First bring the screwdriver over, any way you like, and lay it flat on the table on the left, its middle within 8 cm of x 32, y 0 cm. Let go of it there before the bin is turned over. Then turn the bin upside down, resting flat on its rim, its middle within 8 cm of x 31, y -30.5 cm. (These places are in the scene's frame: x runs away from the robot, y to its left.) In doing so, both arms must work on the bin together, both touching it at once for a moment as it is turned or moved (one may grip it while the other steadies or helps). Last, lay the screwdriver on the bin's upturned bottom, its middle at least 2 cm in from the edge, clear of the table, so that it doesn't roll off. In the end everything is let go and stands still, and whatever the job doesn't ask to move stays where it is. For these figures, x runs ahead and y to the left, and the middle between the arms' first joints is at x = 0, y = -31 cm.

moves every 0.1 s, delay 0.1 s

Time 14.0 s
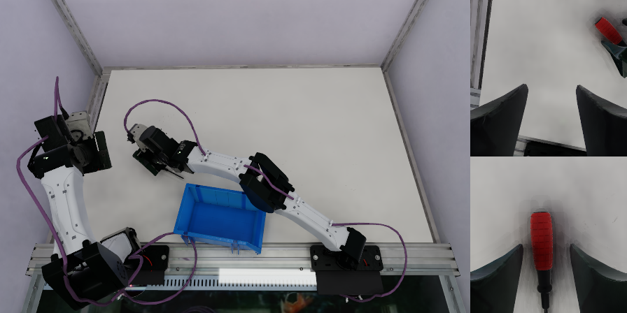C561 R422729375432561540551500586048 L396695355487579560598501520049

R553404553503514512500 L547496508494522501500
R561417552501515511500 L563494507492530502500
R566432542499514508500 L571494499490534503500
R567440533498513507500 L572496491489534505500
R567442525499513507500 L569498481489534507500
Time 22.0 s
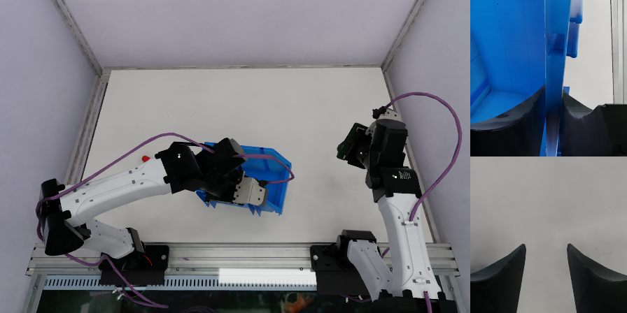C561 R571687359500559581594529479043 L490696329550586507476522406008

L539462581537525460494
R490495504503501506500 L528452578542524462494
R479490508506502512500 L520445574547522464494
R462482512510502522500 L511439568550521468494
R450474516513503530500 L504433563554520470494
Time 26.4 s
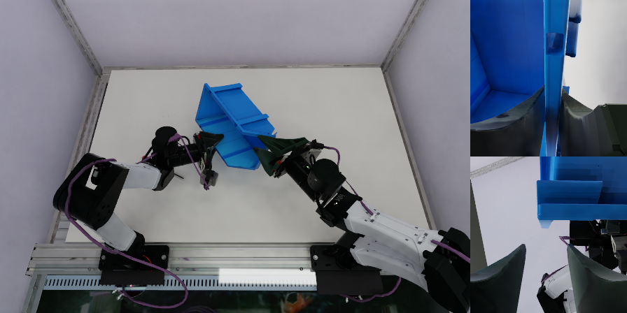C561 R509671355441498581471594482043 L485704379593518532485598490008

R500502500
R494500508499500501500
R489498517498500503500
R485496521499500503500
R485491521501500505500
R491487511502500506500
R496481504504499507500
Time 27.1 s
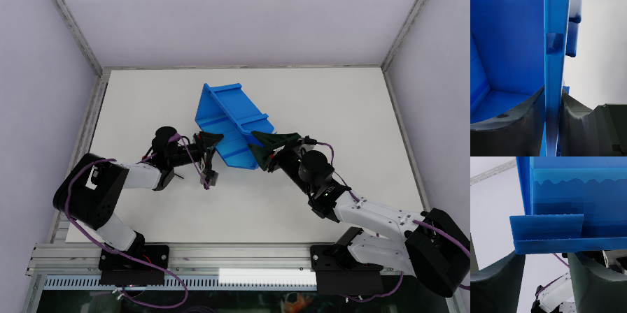C561 R505675361442503581474594478043 L484704380593518533484598490008

R499482500504500506500
R499485500503500505500
R499487500502500505500
R499487500502499505500
R499489499502499504500
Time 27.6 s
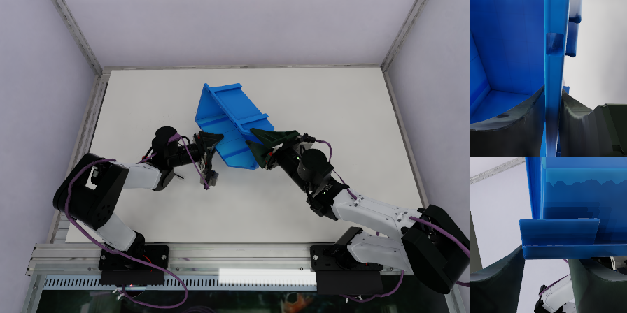C561 R505673362442500581472594479043 L484704380593518533484598490008

R499493499
R500498500
hold
hold
hold
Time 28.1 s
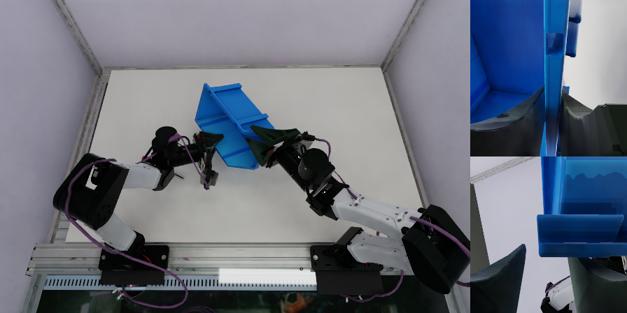C561 R505670362441497581468593481043 L484704380593518533484598490008

R500502500
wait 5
R500501500499501499460
R500502500499500500460
R500502500499500500471
R501500501500501500490
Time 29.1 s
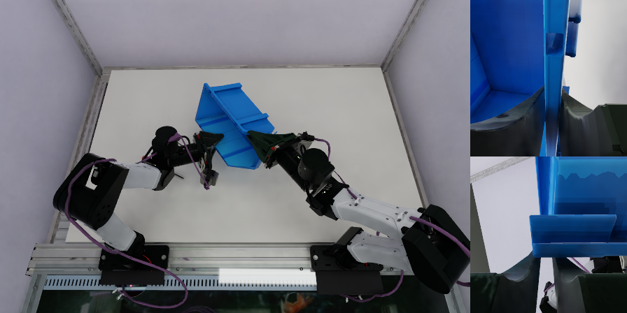C561 R504671362441497581469593480011 L485704380593518533485598490008

R500500500500500500490
R500500500500500500490
R500498500502501497490 L502500501501500497494
R500497500503501495490 L505499503503500495494
R500494500506501491490 L510497506505500491494
R501493500507501488490 L513496508507500488494
R501493499507500488490 L511495508507499488494
R500492498507500490490 L509493507507498489494
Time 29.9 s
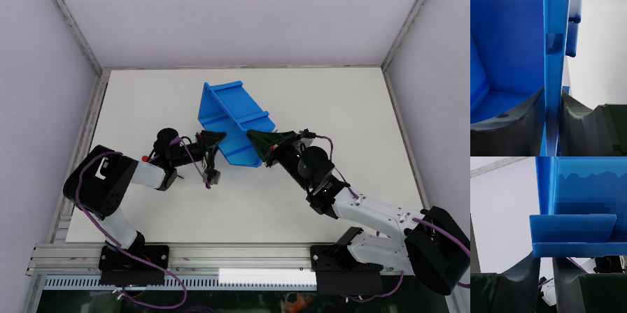C561 R504670362441499581476596484011 L487704381594510532492599493008

R500493498506499493490 L504492505505498493494
R500493498505499496490 L501493504504498496494
R500495498503499498490 L500495503503498498494
R501497499 L500497502502498498494
R501497499 L500498502
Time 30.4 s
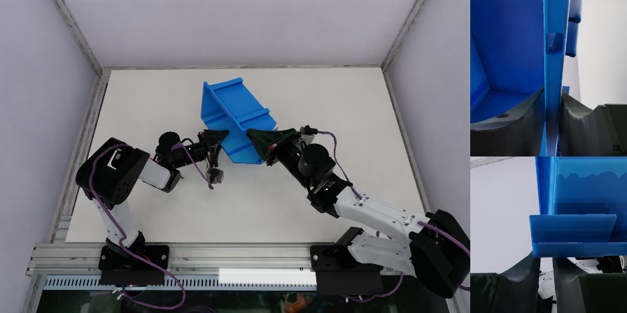C561 R504669362441499581482598488011 L489703383594503533498600498008

R501498499 L500499502
hold
hold
hold
hold
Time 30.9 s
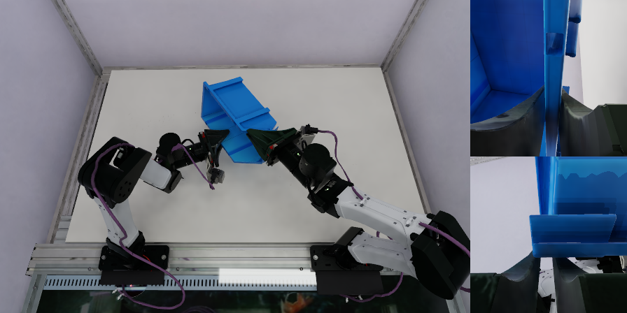C561 R504668362441499580483598489011 L489702383594501533499600499008

hold
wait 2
L500501499499500500540
L500501499499500500540
L500502499499500501540
R499494499 L499509500496500502513
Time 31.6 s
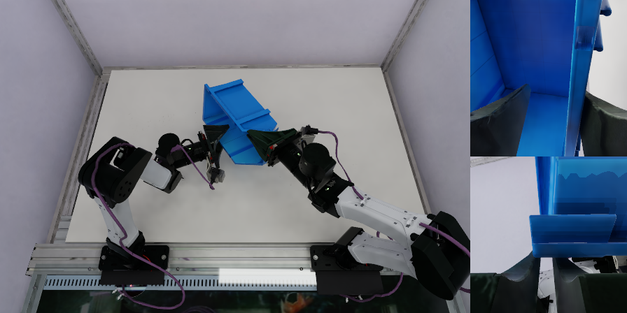C561 R505670362441502581485598487011 L489700383594498533501600503046

R499493499503500502490 L499510500495500502509
R499492499503500502490 L499510500495500502500
R499491499504500502490 L500510499495500502500
R500491499503500502490 L500509499496500502500
R500491500503500502490 L500508499496500502500
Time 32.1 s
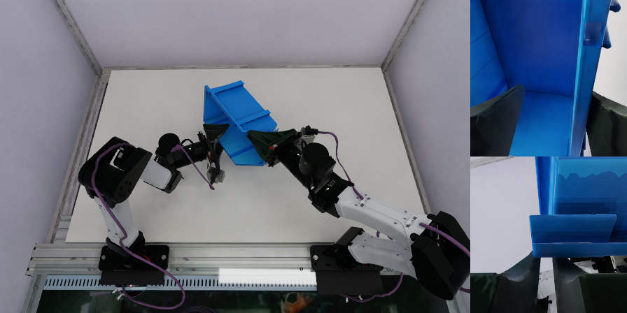C561 R505671362441503581485598486011 L489700383594498533501600502056

R500491500503500502490 L494506497495500504500
R500491500503500502490 L488503495495500506500
R500492500503500502490 L480499491494500510500
R500495500 L471500489493500513500
R500497500 L467508485490500516500
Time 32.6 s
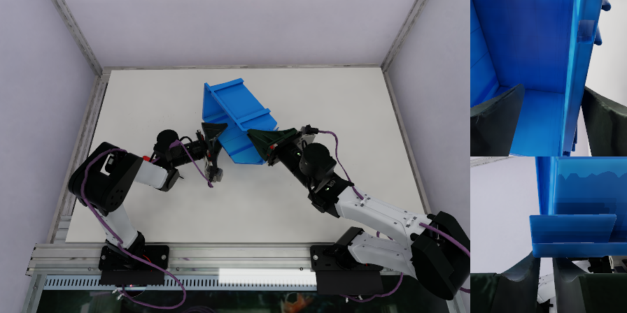C561 R505669362441500581483598488011 L487698383594504535496600498056

L468518482486502517500
R500504500 L469525481484502518500
R500506501 L470526480484503518500
R495510498502502492490 L476505484485503515500
R490514495505503486490 L482484486486503511500
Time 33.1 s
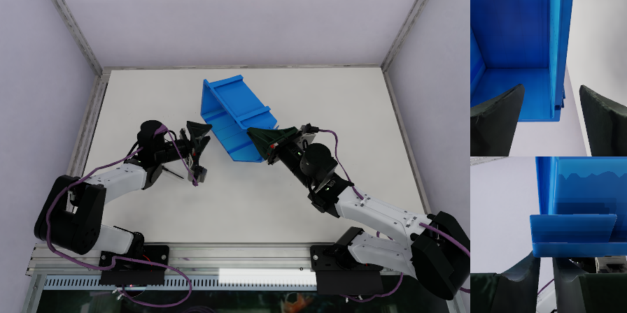C561 R505667362441497581482598490011 L474697379590524536479597488056

R481523491511505477490 L487487489478497506500
R474531488515506469490 L489501490470491503500
R472537490518508464490 L488527490461484502500
R475536493521510462490 L487541492456479501500
R479533497523511462490 L486542493457476500500
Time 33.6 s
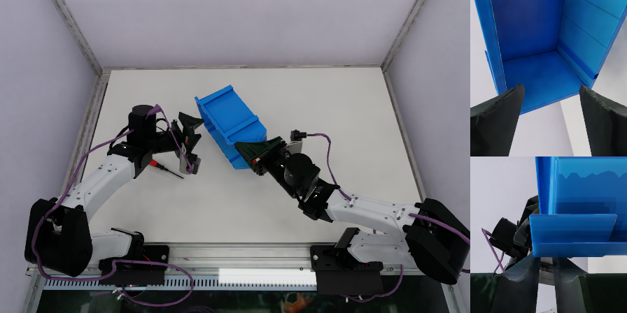C561 R495678356442505581513599503011 L469691378585538537475590465056

R482530500524512462490 L487540494459474499500
R483529502524512463490 L487537493460472499500
R483530503524512463490 L488534493462471499500
R486532504523512462490 L488531492464469499500
R488533505522512461490 L487530490465468499500
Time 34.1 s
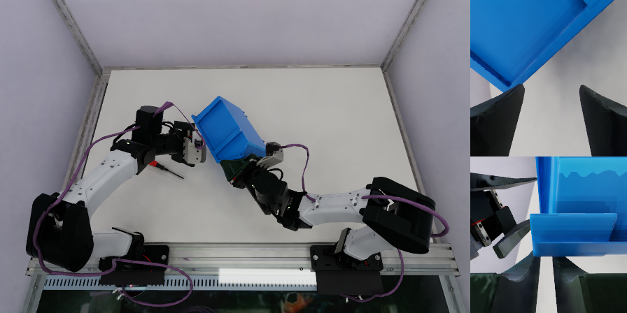C561 R485695354451511587558578523011 L464703376572556540492565424056

R492532506520512462490 L486529488466467499500
R494531506518512463490 L486527488467465500500
R498531506515511465490 L486525487469464500500
R501532505513510466490 L487524486471463500500
R504533504511509468490 L486522485473462501500
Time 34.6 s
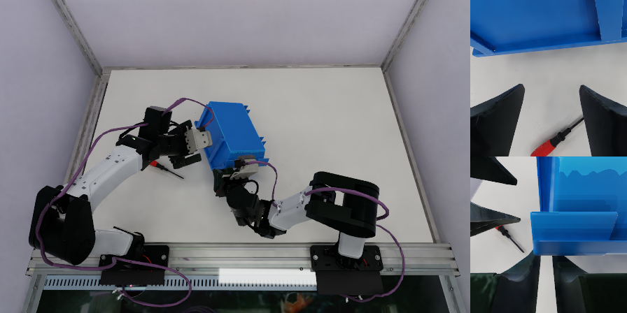C561 R479709355464510593586542529011 L459711372556572542525534409056

R506534503510508469490 L486520486474461501500
R507535502508507472490 L487518487476460502500
R507535501507506474490 L487516487478459502500
R508532500505505480490 L486515486480458503500
R508529499504504484490 L486514486482457503500
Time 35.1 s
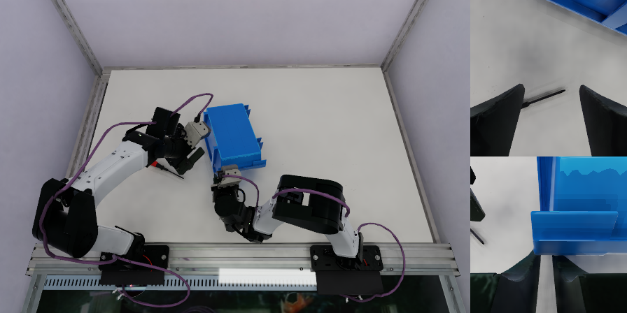C561 R478720356472510596596512527011 L454717367535584541563511423056

R508523498503503488490 L486512487484456504500
R507518498502503490490 L486511488486455505500
R506515498501502492490 L485509489489455506500
R506515498500502493490 L485508490491454507500
R506516497500501493490 L483507492495454508500
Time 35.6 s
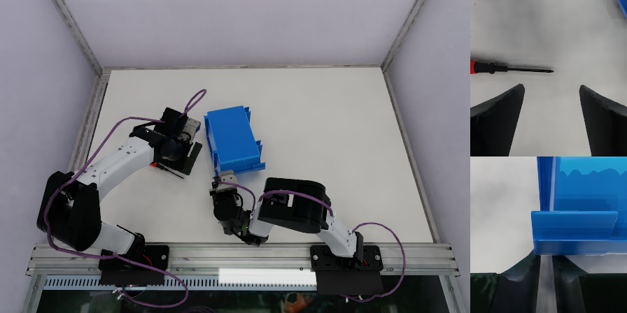C561 R478726357474508596597504525011 L450719362511592538592504461056

R506518497499501492490 L483506493497454508500
R506517497499501492490 L481504495500454509500
R506516496498501492490 L480502496503454510500
R506516496498501492490 L479500499506454511500
R507516496498501492490 L478499500509455512500
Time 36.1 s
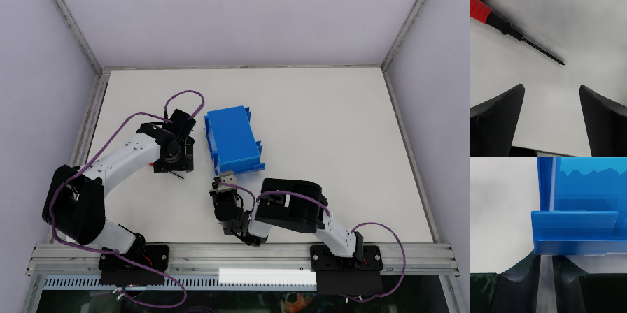C561 R478726357475507596597505525011 L446720360485593535599511512056

R507516496498501492490 L476496502513456513500
R507516496498501492490 L475494504515457514500
R507515496498501492490 L474490506519459514500
R506514497498501492490 L473488508522460515500
R506513498498501493490 L473486509524464515500
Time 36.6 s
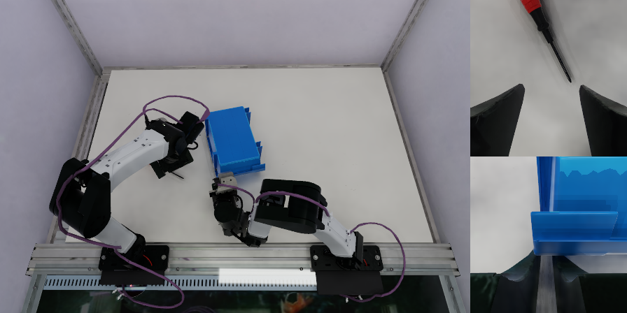C561 R479727356475507597597503525011 L441718362459584535580514559056

R505510499499501495490 L474483510525467515500
R504507500499501497490 L477484510522474513500
R504505500 L480485508519480512500
R504505500 L483490504512488510500
R503505500 L487494502507493509500
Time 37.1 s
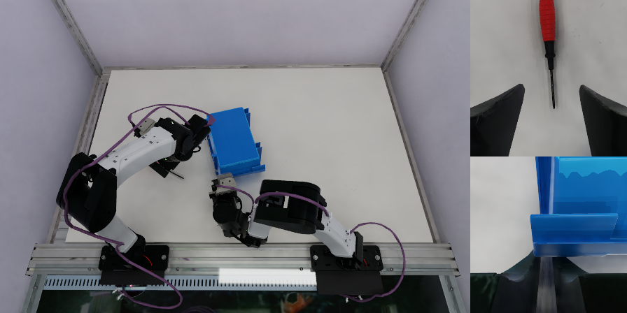C561 R479729356476509597597500525011 L437713366440571537554501584056

R503505500 L490497500503497508500
R503505500 L491498500501499507500
R503505500 L492499499500500507500
R503505500 L492500499499500507500
R503505500 L493500499499500506500
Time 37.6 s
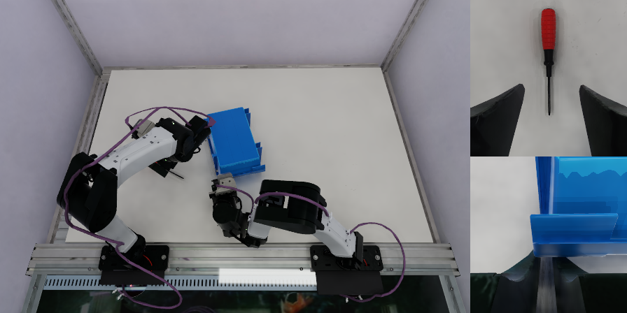C561 R479729356476509597597500524011 L435712367437568538550497587056

R503504500 L495501498499500505500
R503504500 L498499499
R503504500
R502504500
R502504500
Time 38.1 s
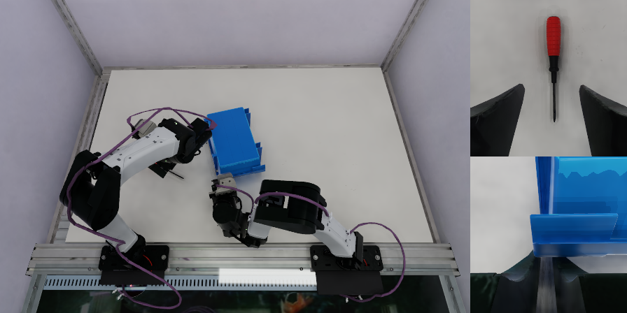C561 R479729356476509597597500524011 L434712366433564538550501587056

R502504500
R502504500
R502504500
R502504500
R502503500
R502503500
R502504500500500498526 L492507505498500496488
R502504500500500498526 L484513510496499492488
R506501486500500498524 L475522516493499487491
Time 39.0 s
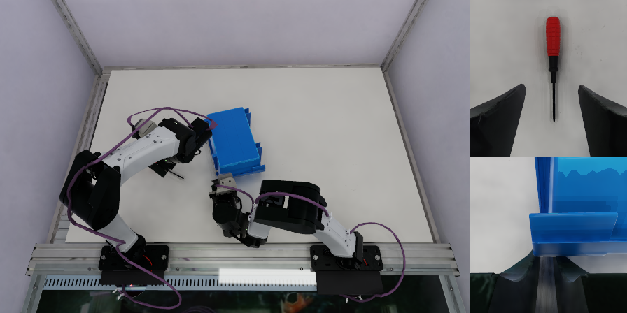C561 R481731356478511597597497522034 L433712368434565537550501587045

R504489473501498503500 L468528517491498484500
R505475458501497502500 L473530517491501482500
R505460449501497502500 L480530519493503482500
R500434462501497502500 L490531516495505484500
R496412480501500507500 L496533512496506487500
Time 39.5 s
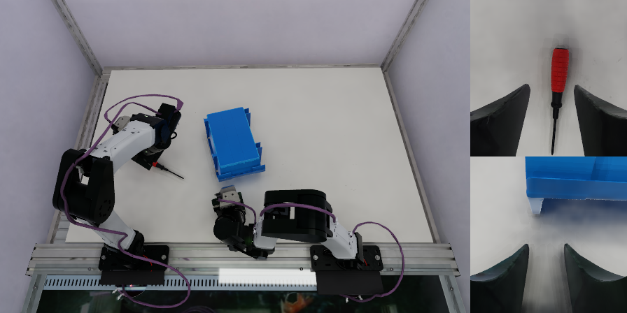C561 R484729344476512596596491525036 L419720373441576526543503590045

R496398498500501509500 L502534506497506491500
R497397506499501509500 L505531503498505493500
R505408520495498509500 L505523503500504495500
R516419535491495510500 L504517503501502495500
R531440544484491514500 L502514502501502496500
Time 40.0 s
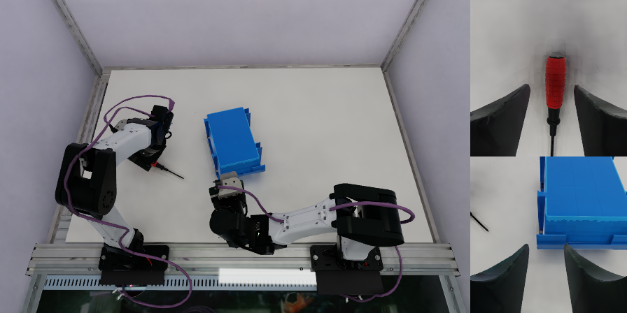C561 R486698343477512596597497524036 L419729375446581525546503589045

R538453543480487519500 L502514500500501496500
R541465527477483524500 L501514499500501497500
R541473512476481527500 L501515498499501497500
R539482491476479529500 L501513498500501497500
R538487477475479530500 L501510498500501497500
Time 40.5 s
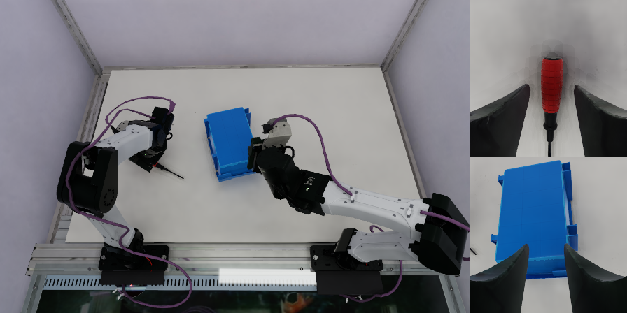C561 R510684361472530591595522522036 L419731376447581526547502588045

R530488463477480530500 L501508498500501497500
R523486455479480531500 L501507498500501497500
R509485455485482527500 L501507498499501497500
R501485460489483524500 L501507498499501497500
R491483473495486517500 L500506498499501497500
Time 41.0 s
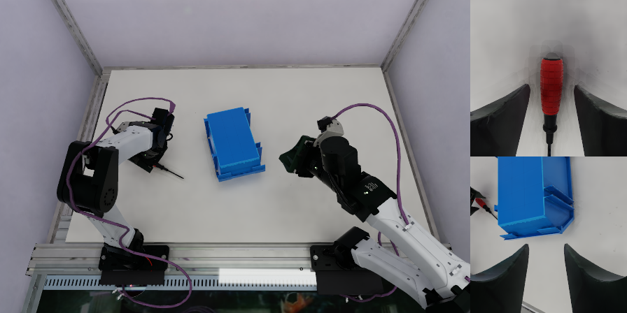C561 R529685351455544577582555516036 L419732376447581526547502588045

R486480484501488513500 L500504499
R485479493505490509500 L500502500
R487475499508492509500
R489473502510494508500
R489473503511495508500
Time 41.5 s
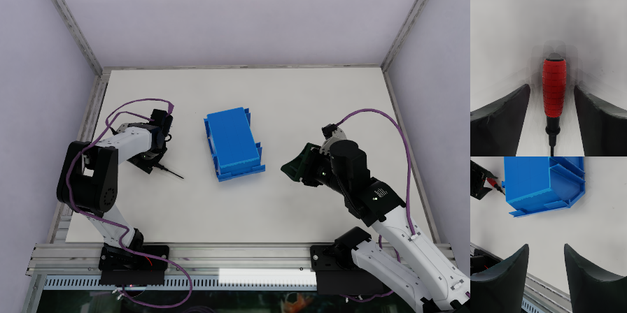C561 R529687344446548569576563515036 L419733375449582526548502588045

R491473505511496507500
R492475506511497506500
R494478507510498505500
R496482507508499504500
R497487506506500502500
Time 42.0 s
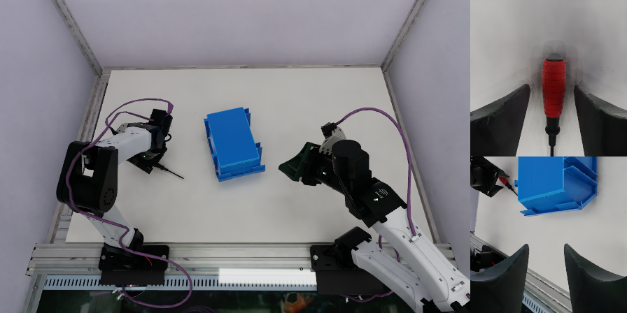C561 R527683344441543569573566521036 L419733375449582526548502588045

R499491505504500501500
R500495503
R500497502
hold
hold
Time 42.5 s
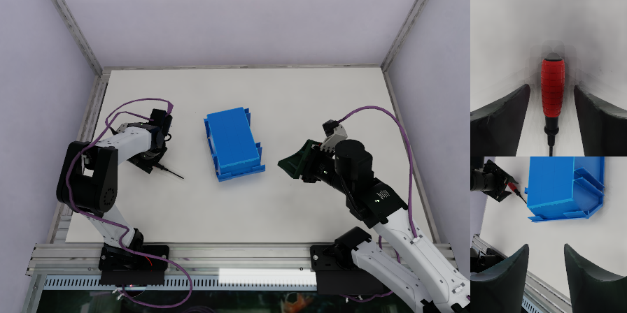C561 R526680345440538570571566525036 L419733375450582526548501588045

hold
L500500499500500500460
L500500499500500500460
L500500498500500501468
L499500498499500501480
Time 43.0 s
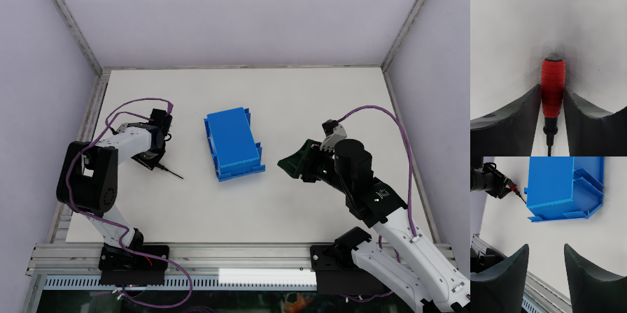C561 R526680345440538570571566525036 L419734376450583527548500588021

L499500498499500501480
R501502499 L499500498499500501480
R501502499 L499485498
R501502499 L500470499
R501502499 L510449509500504501490
R501502499 L522429523502508500490
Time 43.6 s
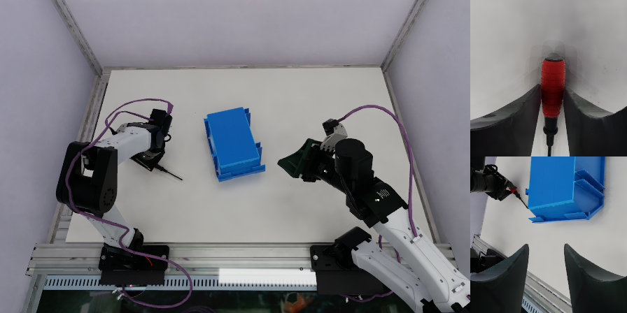C561 R526680346440538571571566525036 L419732374450583524548504588021

R501502499 L541425538504515499490
R500502499 L554432538501521499490
L563447530497525501490
L566460524493527502490
L569467517493528503490
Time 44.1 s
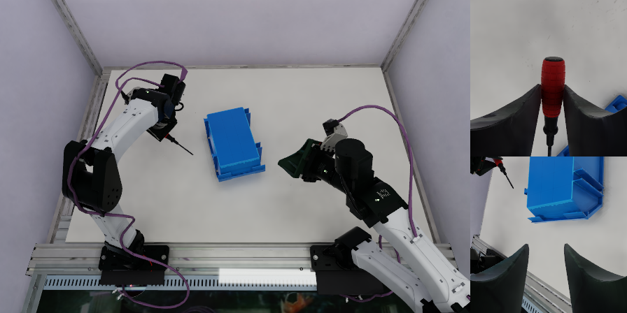C561 R526680346440538571571566524036 L436706390457582539563496577021

L572467514495528502490
L572471508497528502490
L572476505497528502490
L567485500497526502490
L563490498498524502490
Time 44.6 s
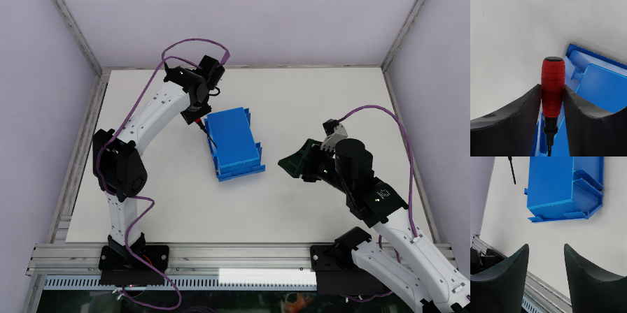C561 R526680346440538571571566524036 L464696395471582549585499552021

L556495495498522502490
L552496494499520502490
L542503496500516501490
L533510497501513500490
L521515499501509499490
